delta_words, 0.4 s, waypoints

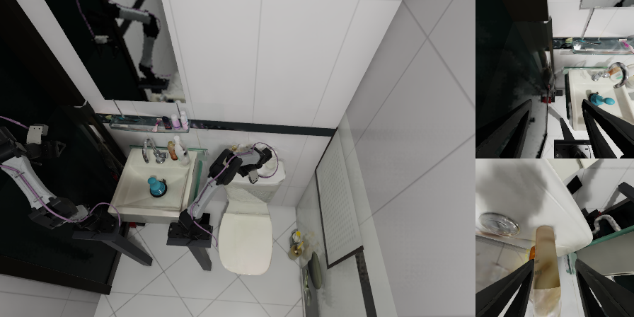R 24 1200 731, -40 85 35, -73 -7 -68, 57. L -768 808 607, 5 67 74, 100 0 -6, 72. Camera 1302, 0 83 56, 100 0 0

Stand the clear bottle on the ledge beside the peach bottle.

R right 12 up 17 away 7 tipaway 3 tipright 2 open 1 L right 0 tipaway 0 close 1
